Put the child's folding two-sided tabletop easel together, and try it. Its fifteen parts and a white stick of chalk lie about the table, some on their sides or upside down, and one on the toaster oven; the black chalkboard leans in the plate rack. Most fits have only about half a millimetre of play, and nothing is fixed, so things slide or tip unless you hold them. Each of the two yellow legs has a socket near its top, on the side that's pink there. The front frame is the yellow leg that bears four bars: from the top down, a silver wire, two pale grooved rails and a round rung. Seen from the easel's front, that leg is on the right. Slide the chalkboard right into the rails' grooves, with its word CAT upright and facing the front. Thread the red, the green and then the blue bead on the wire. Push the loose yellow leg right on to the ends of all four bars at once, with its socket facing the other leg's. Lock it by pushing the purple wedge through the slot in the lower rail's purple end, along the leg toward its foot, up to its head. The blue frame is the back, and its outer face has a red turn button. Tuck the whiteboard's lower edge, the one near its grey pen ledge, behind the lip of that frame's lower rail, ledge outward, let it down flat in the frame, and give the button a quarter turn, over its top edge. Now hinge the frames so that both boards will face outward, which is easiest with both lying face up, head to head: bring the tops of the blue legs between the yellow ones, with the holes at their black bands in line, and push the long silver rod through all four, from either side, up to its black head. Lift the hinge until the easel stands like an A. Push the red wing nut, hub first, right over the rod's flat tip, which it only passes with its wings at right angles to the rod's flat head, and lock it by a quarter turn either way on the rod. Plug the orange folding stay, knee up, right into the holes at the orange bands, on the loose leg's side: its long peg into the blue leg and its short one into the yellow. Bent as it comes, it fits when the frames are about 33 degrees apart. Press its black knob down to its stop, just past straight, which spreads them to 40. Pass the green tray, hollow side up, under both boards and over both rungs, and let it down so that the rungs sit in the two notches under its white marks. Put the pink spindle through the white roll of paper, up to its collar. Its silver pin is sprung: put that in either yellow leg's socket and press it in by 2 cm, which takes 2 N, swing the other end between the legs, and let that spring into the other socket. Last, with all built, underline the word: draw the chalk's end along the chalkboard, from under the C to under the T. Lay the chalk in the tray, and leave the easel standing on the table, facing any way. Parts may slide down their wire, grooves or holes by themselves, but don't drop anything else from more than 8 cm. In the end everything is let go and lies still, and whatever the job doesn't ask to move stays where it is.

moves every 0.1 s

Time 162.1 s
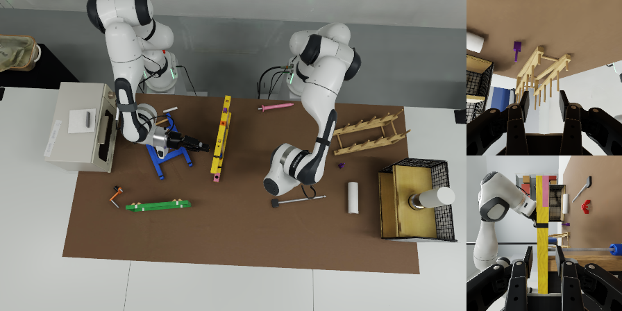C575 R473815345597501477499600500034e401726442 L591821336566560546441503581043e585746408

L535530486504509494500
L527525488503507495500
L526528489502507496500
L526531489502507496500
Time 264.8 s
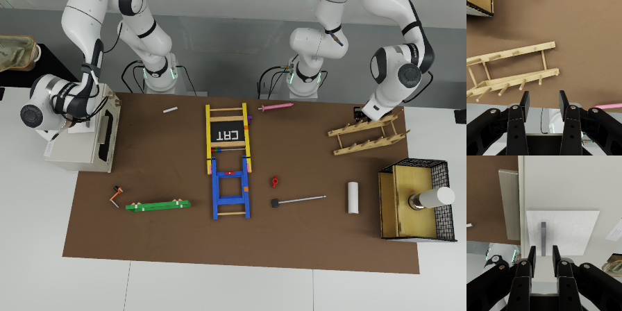C575 R343801372497594534400500492025e393722456 L627792368500600500400500497042e607727486

hold
hold
hold
hold
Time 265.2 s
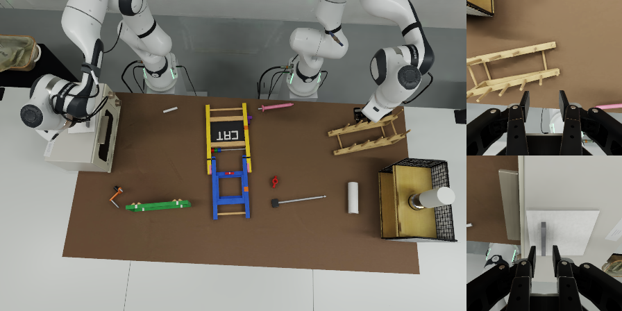C575 R343801372497594534400500492025e393722456 L627792367500600500400500497042e607726485

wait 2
R500509504
R500516506
R499522508
R499524508499499500500
R498522507
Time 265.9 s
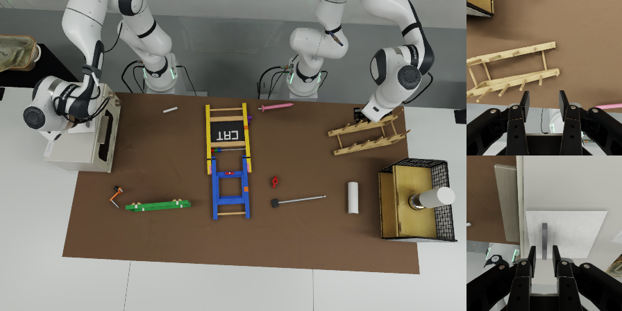C575 R344805373498593536400501492025e393722456 L627792367500600500400500497042e607726485

R498519506
R498516505
R498514505
R498514506
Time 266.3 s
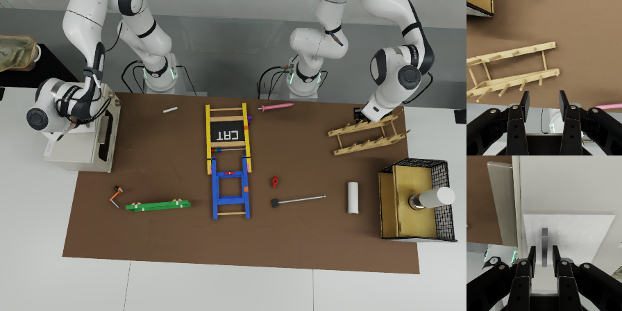C575 R344809374498593536400501492025e393722456 L627792367500600500400500497042e607726485

R498513506
R498511506498498501500
R498508505498499501500
R498506504497499501500
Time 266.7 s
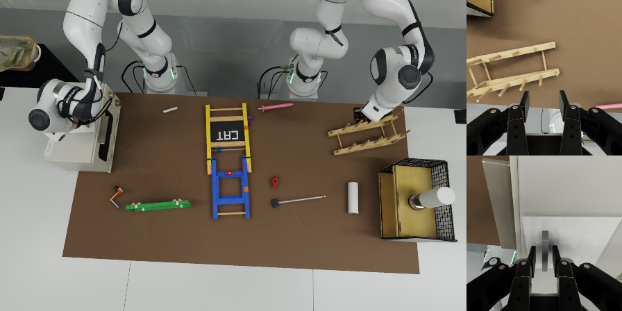C575 R344811375499593537400502492025e393722456 L627792367500600500400500497042e607726485

R497504503497499502500
R498504503497499502500
R498503503497499501500
R498503504498499501500
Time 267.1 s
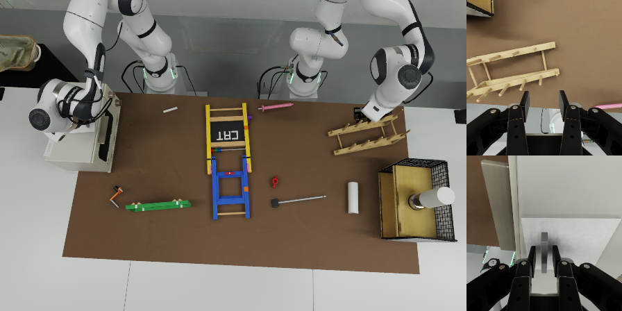C575 R343812375498593536400501492025e393722457 L627792367500600500400500497042e607726485

R498502504
R499501503
R499501502
hold
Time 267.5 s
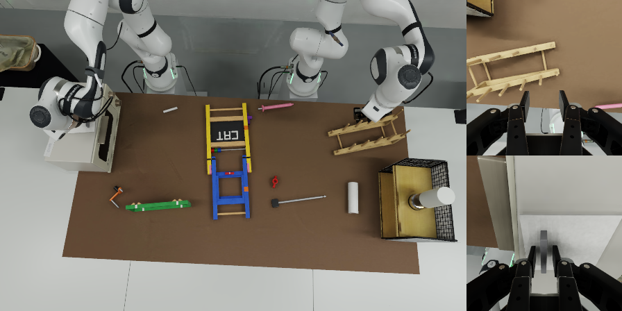C575 R343812376498594534400501492025e393722458 L627792367500600500400500497042e607726485

hold
hold
R499500499500498501474
R499500499500498501474
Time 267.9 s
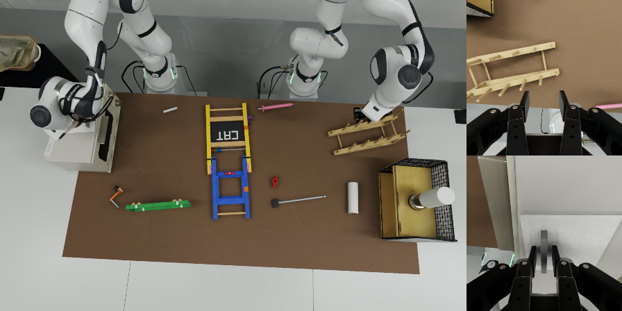C575 R343812376497594534400500492016e394722459 L627792367500600500400500497042e607726485

R499500499500499500476
R499499500500499500491
R499499500500499500492
R499499500500500500492
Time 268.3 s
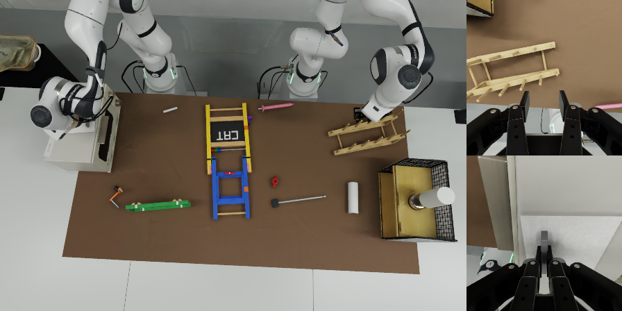C575 R343812376497594534400500491008e394722459 L627792367500600500400500497042e607726485

hold
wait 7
R500487500
R500474500
R506463496501502500492
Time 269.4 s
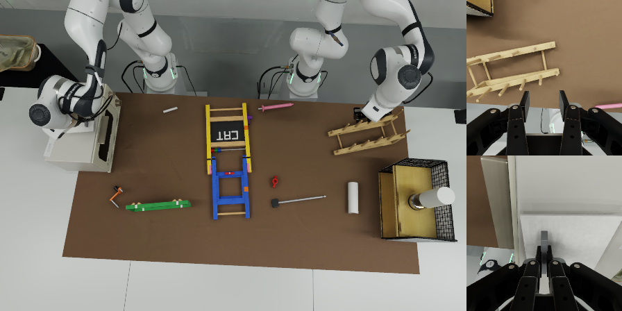C575 R343809375497594533400500491008e394722459 L627792368500600500400500497042e607726485

R513457493501504500492
R525465485502508500492
R535475479502512501492
R543484474502515500492
